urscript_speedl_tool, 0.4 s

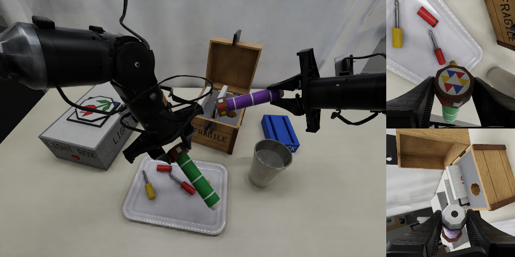R 191 251 344, -56 51 65, 32 86 -40, 29. L -31 325 240, 26 96 7, 80 -25 55, 44. Camera 492, 1 73 68, 100 -1 0

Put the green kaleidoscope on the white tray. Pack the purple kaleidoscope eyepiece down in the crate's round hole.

speedl(in_tool([0.045, 0.020, 0.027, 0.04, 0.10, 0.63]), a=5) # right
rq_move(255) # right
speedl(in_tool([0.005, -0.112, 0.128, 0.02, -0.38, -1.13]), a=5) # left
rq_move(255) # left
